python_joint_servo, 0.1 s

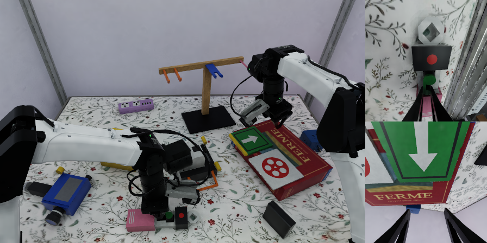R joints 19 134 133 -89 14 -94, 440 -291 130, 10 -24 -97, 92 39 0, 60. L joints -61 112 79 -57 7 25, 155 77 37, -11 -5 -99, -99 -7 12, 13. Camera -166 0 647, 76 2 -65, 1 -100 -1
right.servo_j([0.336, 2.338, 2.323, -1.545, 0.253, -1.639])
right.gripper.move(0.060)
left.servo_j([-1.061, 1.961, 1.384, -1.000, 0.127, 0.430])
left.gripper.move(0.013)

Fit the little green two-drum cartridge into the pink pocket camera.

right.servo_j([0.340, 2.334, 2.321, -1.547, 0.251, -1.637])
left.servo_j([-1.075, 1.955, 1.376, -0.990, 0.101, 0.413])
left.gripper.move(0.009)
